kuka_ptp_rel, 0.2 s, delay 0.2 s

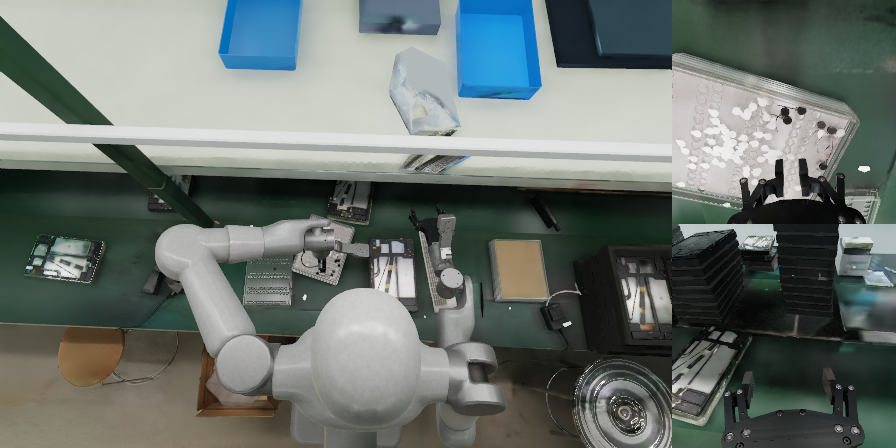R joints -22 8 2 -121 7 25 7, 459 -217 198, 95 15 -29, 16 -99 1, 71. L joints -84 33 115 -107 -56 62 -18, 316 106 77, 0 0 -100, -100 -6 0, 16. Camera 61 46 1282, 30 2 -95, 4 -100 -1

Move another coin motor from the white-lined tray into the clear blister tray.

L: PTP_REL {A1 -1.29, A2 -2.20, A3 1.33, A4 0.78, A5 -2.26, A6 -0.79, A7 1.32}
L: GRIP(15.1)
